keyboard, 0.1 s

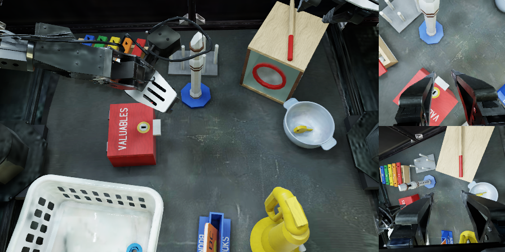R 222 439 449, -25 87 42, 92 35 -17, 45. L -59 611 380, 38 87 30, 74 -9 -67, 26. Camera 770, 0 89 45, 100 1 0

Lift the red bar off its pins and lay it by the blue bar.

L> a9 w10 k1 q2 j1
